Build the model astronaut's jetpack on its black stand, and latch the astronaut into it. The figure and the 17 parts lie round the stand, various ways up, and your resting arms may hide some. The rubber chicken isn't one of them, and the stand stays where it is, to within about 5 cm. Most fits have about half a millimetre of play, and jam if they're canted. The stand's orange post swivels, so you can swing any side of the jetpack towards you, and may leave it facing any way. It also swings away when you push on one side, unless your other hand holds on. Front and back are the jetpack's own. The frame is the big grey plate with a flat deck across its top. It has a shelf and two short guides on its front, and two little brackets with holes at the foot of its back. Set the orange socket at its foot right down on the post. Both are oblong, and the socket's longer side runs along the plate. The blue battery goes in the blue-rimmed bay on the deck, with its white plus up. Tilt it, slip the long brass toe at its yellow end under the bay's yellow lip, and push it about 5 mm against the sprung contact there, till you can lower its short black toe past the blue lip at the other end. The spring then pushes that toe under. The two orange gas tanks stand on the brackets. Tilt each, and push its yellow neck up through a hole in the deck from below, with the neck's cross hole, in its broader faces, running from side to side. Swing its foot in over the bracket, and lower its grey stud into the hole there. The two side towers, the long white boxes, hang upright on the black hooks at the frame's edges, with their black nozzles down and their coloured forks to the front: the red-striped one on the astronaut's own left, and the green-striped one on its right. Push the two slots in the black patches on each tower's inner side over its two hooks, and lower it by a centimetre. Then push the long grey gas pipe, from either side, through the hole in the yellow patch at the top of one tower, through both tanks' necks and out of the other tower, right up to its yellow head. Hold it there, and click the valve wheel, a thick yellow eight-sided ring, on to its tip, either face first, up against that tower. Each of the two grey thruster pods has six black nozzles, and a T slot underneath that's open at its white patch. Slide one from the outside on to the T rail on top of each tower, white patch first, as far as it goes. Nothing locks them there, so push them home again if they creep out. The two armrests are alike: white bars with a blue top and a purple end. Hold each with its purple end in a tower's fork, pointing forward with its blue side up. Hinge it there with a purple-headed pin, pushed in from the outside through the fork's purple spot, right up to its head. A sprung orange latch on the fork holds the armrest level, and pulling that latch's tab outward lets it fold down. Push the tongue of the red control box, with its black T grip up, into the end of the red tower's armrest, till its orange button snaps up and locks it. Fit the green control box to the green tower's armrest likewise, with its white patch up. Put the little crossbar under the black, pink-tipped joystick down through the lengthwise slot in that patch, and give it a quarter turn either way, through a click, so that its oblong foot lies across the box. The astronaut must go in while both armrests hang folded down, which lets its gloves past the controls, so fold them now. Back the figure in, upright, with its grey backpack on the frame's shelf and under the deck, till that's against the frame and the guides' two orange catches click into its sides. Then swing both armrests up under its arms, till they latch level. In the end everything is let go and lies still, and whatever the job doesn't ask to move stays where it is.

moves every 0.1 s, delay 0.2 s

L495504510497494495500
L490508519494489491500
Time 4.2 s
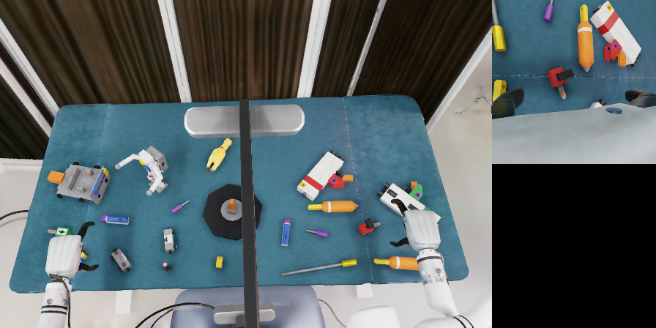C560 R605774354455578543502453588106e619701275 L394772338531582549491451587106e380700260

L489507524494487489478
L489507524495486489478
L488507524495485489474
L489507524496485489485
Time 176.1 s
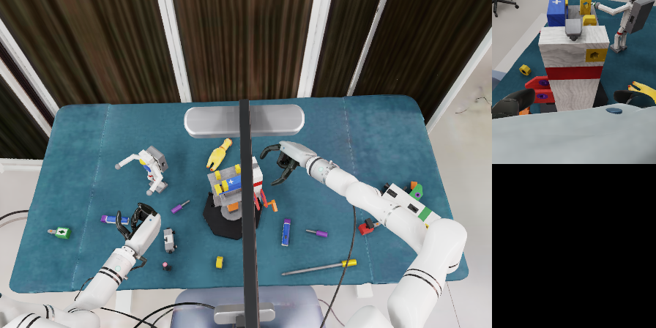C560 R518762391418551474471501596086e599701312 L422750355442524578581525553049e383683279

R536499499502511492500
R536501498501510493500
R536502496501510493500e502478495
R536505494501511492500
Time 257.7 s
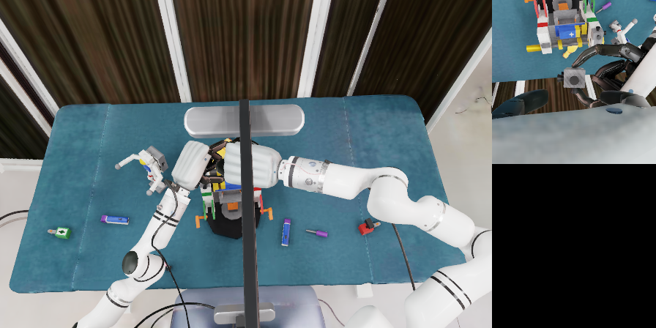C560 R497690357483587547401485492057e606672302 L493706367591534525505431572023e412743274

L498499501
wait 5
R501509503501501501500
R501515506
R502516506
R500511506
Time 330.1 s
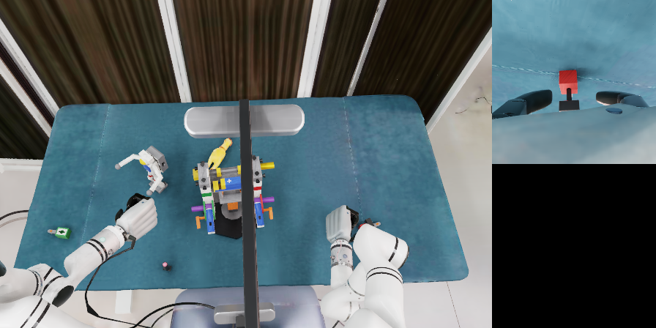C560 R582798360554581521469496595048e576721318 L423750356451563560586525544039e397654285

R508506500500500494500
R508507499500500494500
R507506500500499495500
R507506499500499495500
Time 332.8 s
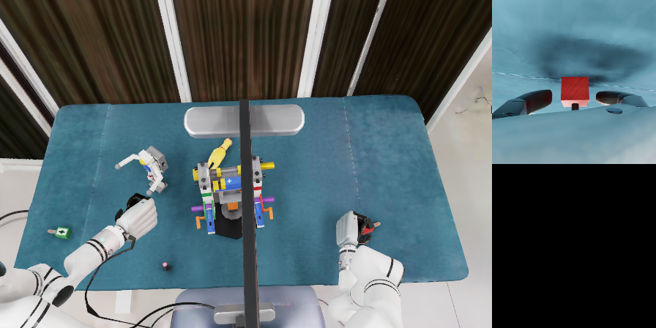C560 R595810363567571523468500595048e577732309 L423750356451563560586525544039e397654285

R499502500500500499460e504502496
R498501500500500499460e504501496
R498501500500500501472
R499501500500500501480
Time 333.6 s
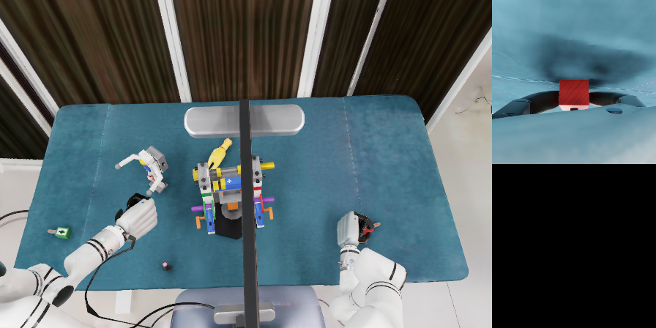C560 R596811363568570523468500595027e578733308 L423750356451563560586525544039e397654285

hold
hold
R500490500
R500479500
R496462504495496500490
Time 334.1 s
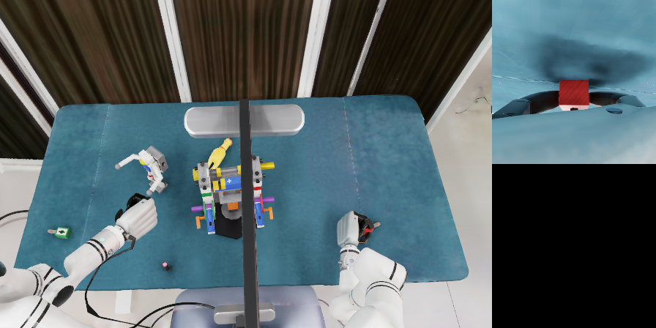C560 R595811362567570522468501595027e578731309 L423750356451563560586525544039e397654285

R491452507489492500490
R483451510488489501490
R477458509488488502490
R472466505488486503490
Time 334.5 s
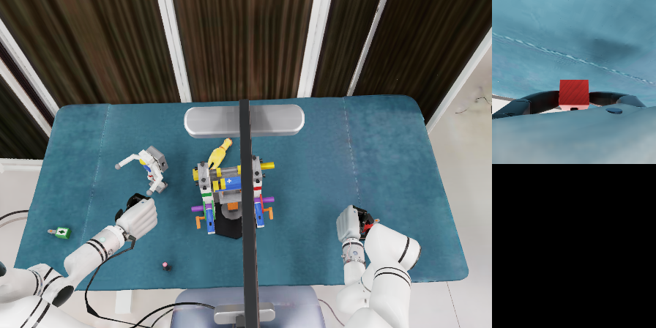C560 R591798362565574518461512591027e582714318 L423750356451563560586525544039e397654285

R470469504489486503490
R470475500491486503490
R469478499493485503490
R481486499495490502490
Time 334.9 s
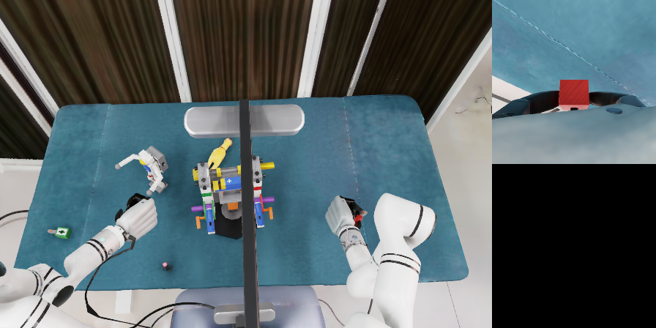C560 R579786362558580515444526578027e581690324 L423750356451563560586525544039e397654285

R482488499496489503490
R479488496495486505490
R473487494495483506490
R472487493496482505490
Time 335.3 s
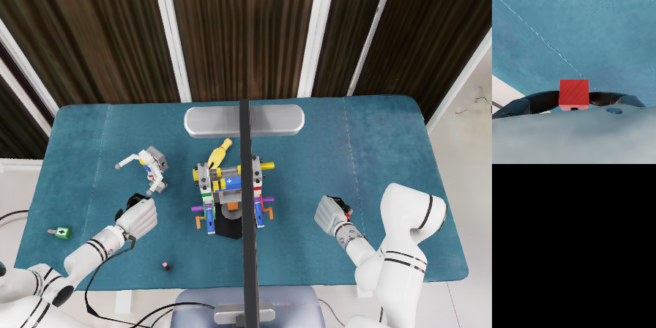C560 R569781360550585517429529565027e581677323 L423750356451563560586525544039e397654285

R470489490498482504490
R470490489500483504490
R480494492500489503490
R481495491501489503490
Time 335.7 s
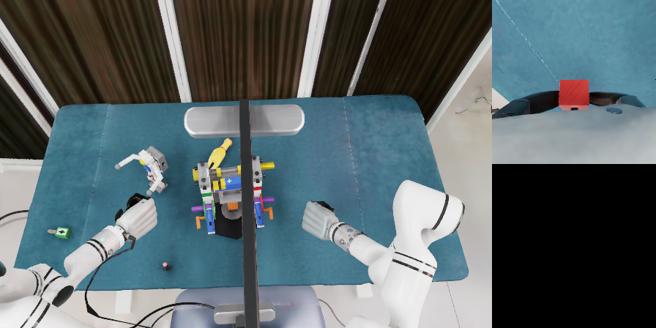C560 R556777355539589523414526543027e583668320 L423750356451563560586525544039e397654285

R475495488503486504490
R479495491503489504490
R479497489504490504490
R475497486506488505490
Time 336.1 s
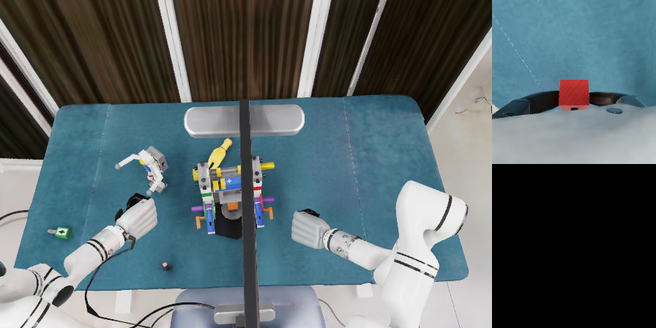C560 R547775350529591530406521527027e584669319 L423750356451563560586525544039e397654285

R478498487504490504490e508513500
R478498487505491504490
R473497486508490505490
R475499485506492505490
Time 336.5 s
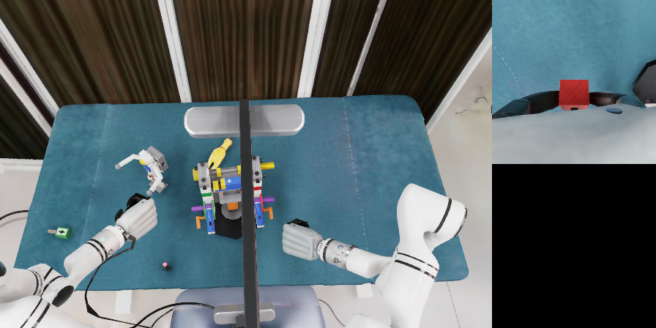C560 R538774344519590539402515513027e586674320 L423750356451563560586525544039e397654285

R475499486507493505490
R471499485509493505490
R471500483508493505490
R474500488508494505490
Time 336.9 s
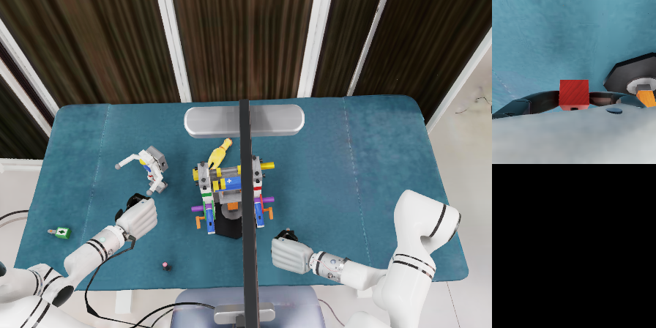C560 R528774338508586551400509501027e587683321 L423750356451563560586525544039e397654285

R477500494508495505490
R481501496507496505490
R485500498506497504490
R491499499504498503490
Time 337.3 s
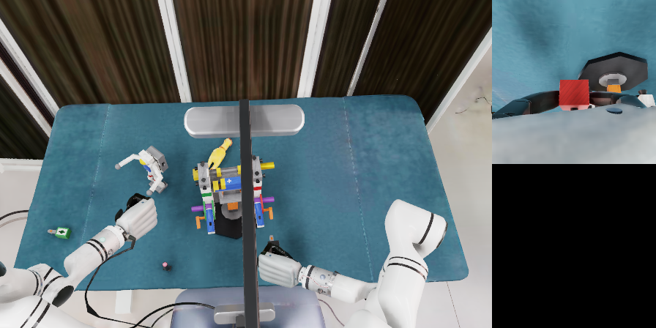C560 R518774333498580560400503493027e587695322 L423750356451563560586525544039e397654285

R494498504504499502490
R497499508505500501490
R497499509506500501490
R497499509505500501490
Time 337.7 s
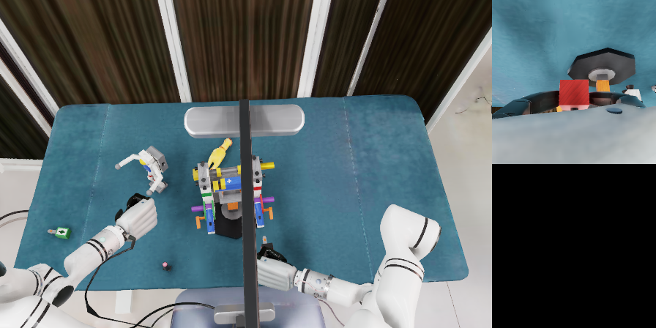C560 R514775333493576565401500489027e586700321 L423750356451563560586525544039e397654285

R497498508505500502490
R497498508505500502490
R498499505503500501490
R499498503
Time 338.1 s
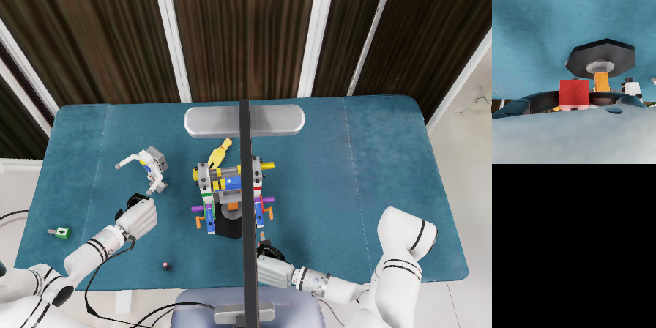C560 R512775335492571570401500489027e585703321 L423750356451563560586525544039e397654285

R500498503
R500498502
R500498502
R501498502
R500499502
hold
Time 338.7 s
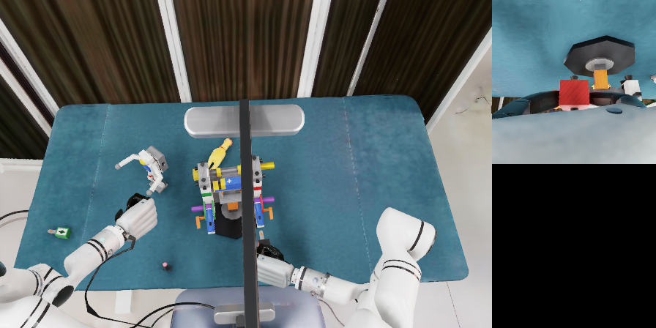C560 R512775336491570571401499488027e585703321 L423750356451563560586525544039e397654285

hold
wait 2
R500499502
R500499504501501500490
R501499505502501500490
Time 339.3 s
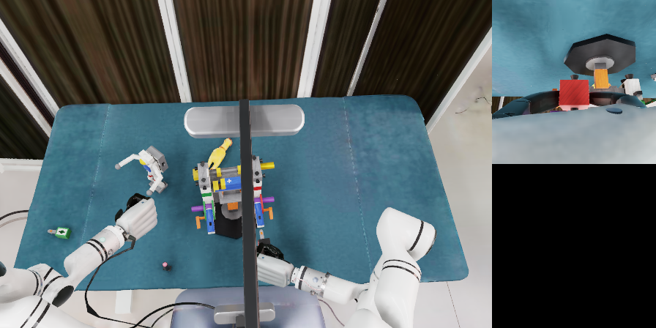C560 R512774336491570571401499489027e585703321 L423750356451563560586525544039e397654285

R501500504502501499490
R501500505
R500501505
R500500507
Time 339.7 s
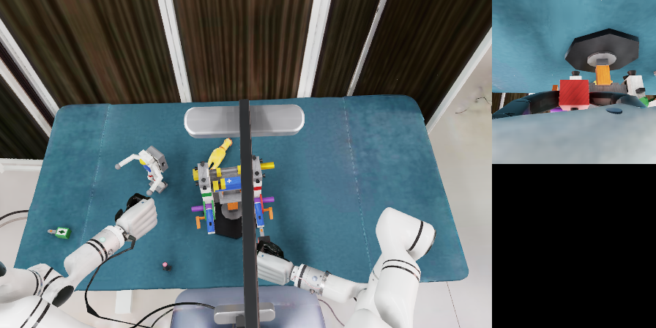C560 R512774338492568573401500490027e585703321 L423750356451563560586525544039e397654285

R500500507
R500500507
R500500507
R500500505
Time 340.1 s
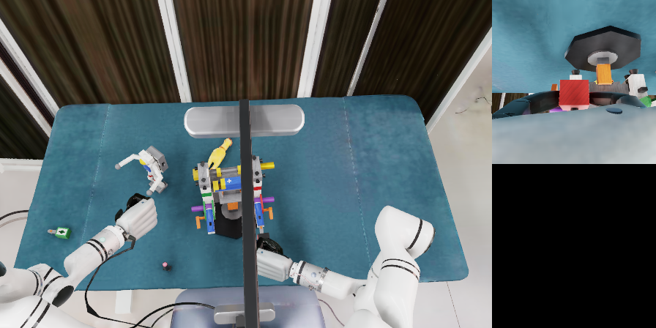C560 R512774341493568573401500490027e584702322 L423750356451563560586525544039e397654285

hold
hold
hold
R501498503
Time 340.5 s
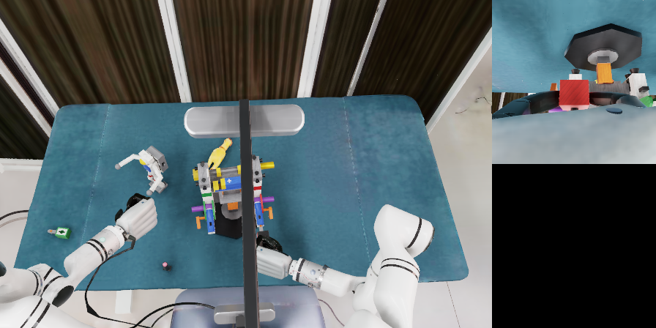C560 R511774342493568573401500490027e584702322 L423750356451563560586525544039e397654285

R501497506499499500490
R500498508
R499500510
R499501510
R500501510
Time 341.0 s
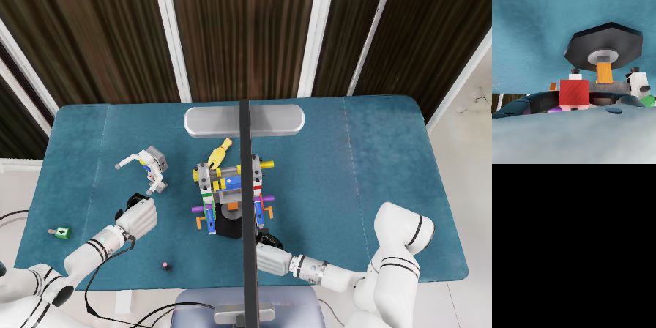C560 R511774344492569572401500489027e583700323 L423750356451563560586525544040e397654285

R500500508500501500490
R500499506
R500498506
R500497507
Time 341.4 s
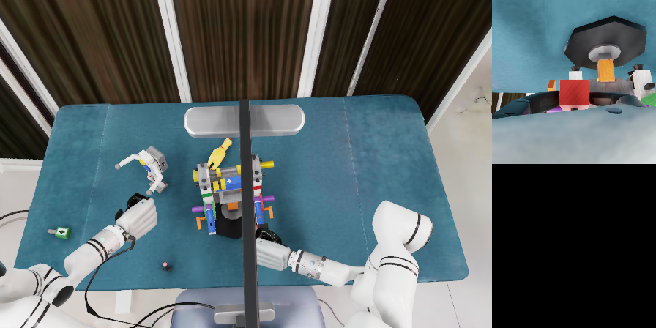C560 R511774347492569572401500489027e582699323 L423750356451563560586525544040e397654285

R500496509
R500497507
R499499505
R500500505
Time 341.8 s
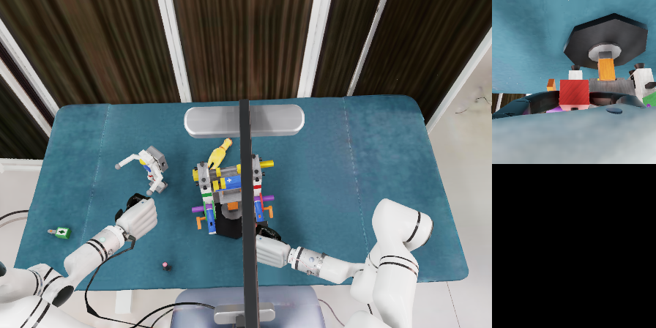C560 R511774349492570571401500489027e582698324 L423750356451563560586525544040e397654285

R501500505
R502499504
R502498504
R501498504
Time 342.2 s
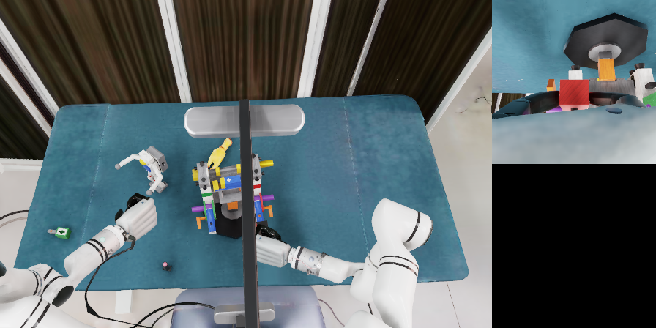C560 R511774349492570571401500489027e582698324 L423750356451563560586525544040e397654285

R501498504
R500498504
R500498503
R501498503
R501498504
R500498504
R500498504
R501498504
R501498503
R501498503
R500498504
R500499504
R501498503
R501498504
R500499502 L515500497502504496519
R500500501 L530499495504508493519
